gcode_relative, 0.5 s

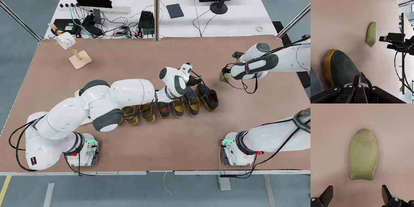R 502 -560 90, 16 -6 -98, -30 -95 1, 88. L 400 -296 152, 17 -80 -58, 1 -59 81, 0. Camera -48 16 931, 35 1 -94, 0 -100 -1

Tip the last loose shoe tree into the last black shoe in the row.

T1 G91 G1 X5.7 Y-7.7 Z-19.6 A0.0 B-0.3 C-0.2 S88.6
T2 G91 G1 X0.0 Y0.0 Z0.0 A0.0 B0.0 C0.0 S0.3
